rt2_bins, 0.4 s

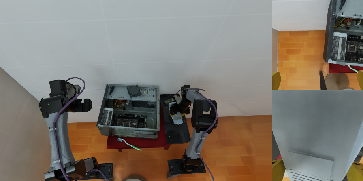R 334 -281 128, -8 20 -98, 8 -98 -20, 68. L 274 308 428, 48 -2 -88, -1 -100 2, 93. Camera -118 16 1108, 57 -1 -82, -5 -100 -2

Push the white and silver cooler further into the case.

0 114 150 171 128 108 74 119 128 128 128 128 128 128 0
